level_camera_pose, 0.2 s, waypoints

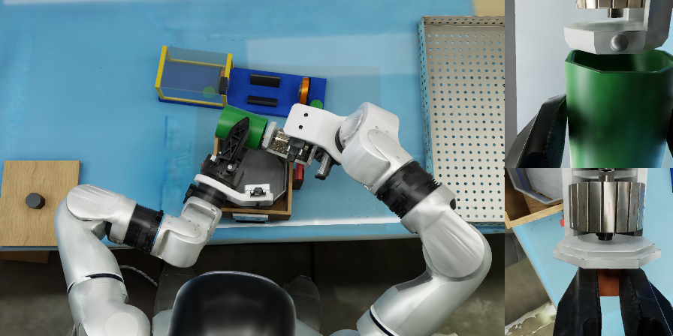R 111 798 214, -22 97 7, 36 2 93, 12. L -8 800 255, 44 1 90, -2 100 0, 52. Camera 955, 0 97 24, 100 0 0
R528699303478597507536502593012 L498700314544501590498600500052

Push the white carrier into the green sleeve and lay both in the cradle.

R528700304475597507534502594000 L498700314544501590498600500041
